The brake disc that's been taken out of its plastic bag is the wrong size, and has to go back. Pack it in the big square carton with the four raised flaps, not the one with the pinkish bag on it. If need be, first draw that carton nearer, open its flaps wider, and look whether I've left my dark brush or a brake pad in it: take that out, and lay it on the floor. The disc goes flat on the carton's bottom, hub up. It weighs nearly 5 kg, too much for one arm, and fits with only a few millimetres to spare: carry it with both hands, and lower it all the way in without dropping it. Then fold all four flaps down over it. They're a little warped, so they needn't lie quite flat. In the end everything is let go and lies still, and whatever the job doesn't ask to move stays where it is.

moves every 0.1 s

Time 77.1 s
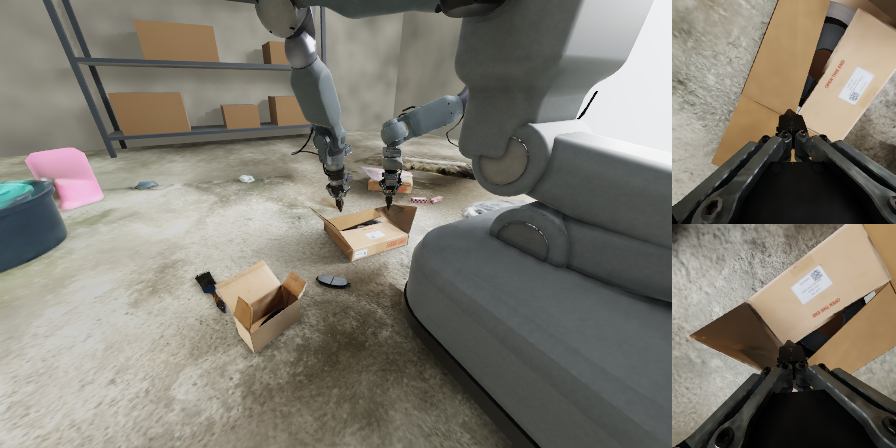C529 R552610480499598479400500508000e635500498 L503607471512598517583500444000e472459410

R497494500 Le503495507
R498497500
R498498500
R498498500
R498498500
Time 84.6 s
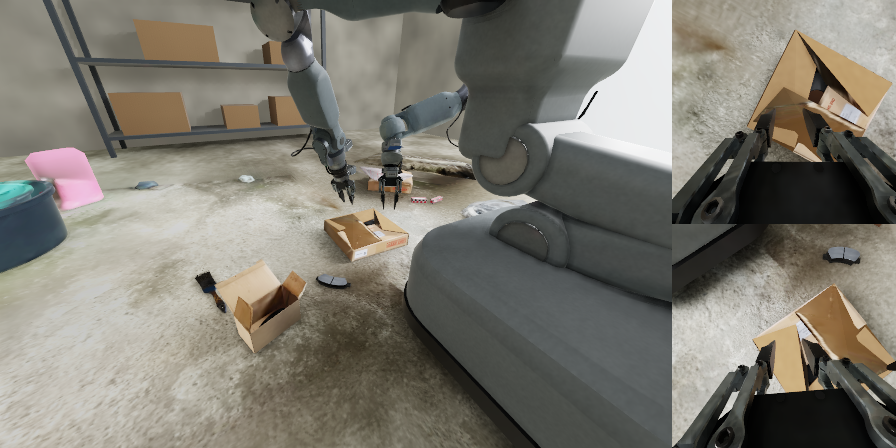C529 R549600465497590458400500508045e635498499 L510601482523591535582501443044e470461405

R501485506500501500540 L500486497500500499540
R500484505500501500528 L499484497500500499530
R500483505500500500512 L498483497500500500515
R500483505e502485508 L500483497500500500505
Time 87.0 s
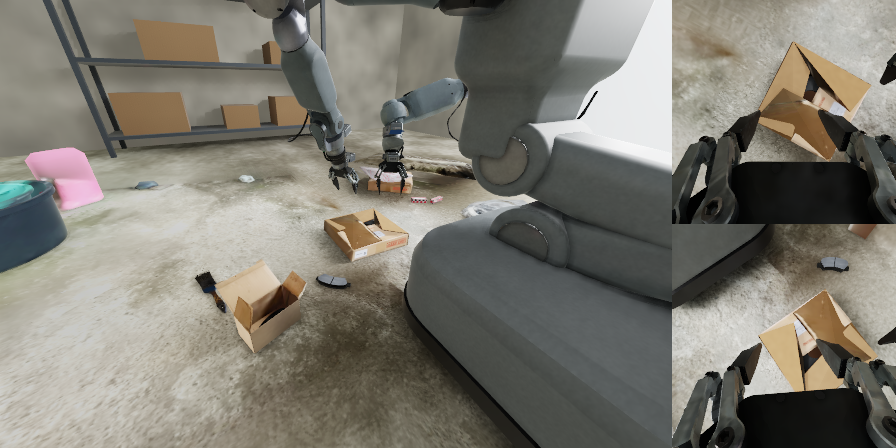C529 R549588468497590457400500508078e636489504 L509589480524591535582501443080e468453398

hold
hold
hold
hold
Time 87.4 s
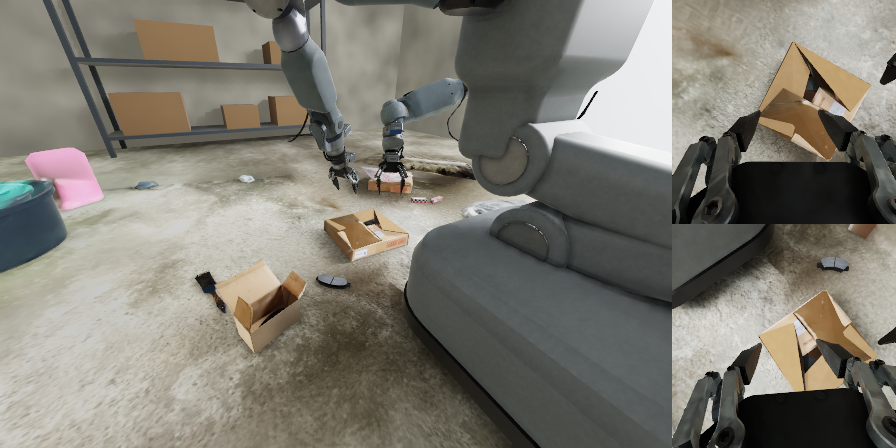C529 R549588468497590457400500508078e636489504 L509589480524591535582501443080e468453398

done
